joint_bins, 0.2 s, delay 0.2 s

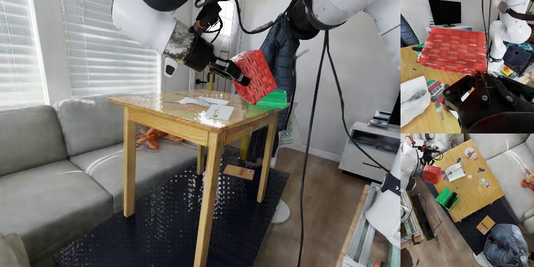R joints 15 37 34 -74 -31 40 -14, 399 200 109, -50 -76 -40, -85 52 7, 11. Camera 79 701 146, 64 -70 -32, -72 -69 7

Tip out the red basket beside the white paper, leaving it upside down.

128 128 128 128 128 128 128 0
